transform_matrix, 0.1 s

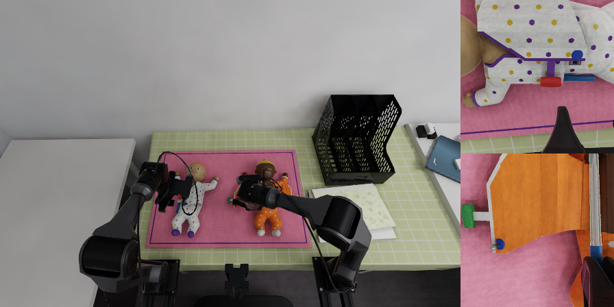R 224 -43 74, 15 -17 -97, -7 -98 16, 8. L 242 262 120, 2 0 -100, -99 15 -2, 40. Camera -85 37 934, 53 1 -85, -2 -100 -2
right matrix: 0.986 -0.066 0.153 0.224 -0.039 -0.984 -0.172 -0.043 0.162 0.164 -0.973 0.074; gripper: 0.008
left matrix: -0.149 -0.989 0.023 0.242 -0.989 0.149 0.005 0.262 -0.008 -0.022 -1.000 0.120; gripper: 0.040

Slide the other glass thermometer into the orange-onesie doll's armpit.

right matrix: 0.985 -0.068 0.160 0.226 -0.040 -0.984 -0.173 -0.042 0.169 0.164 -0.972 0.074; gripper: 0.005
left matrix: -0.150 -0.988 0.023 0.242 -0.989 0.150 0.007 0.262 -0.010 -0.021 -1.000 0.120
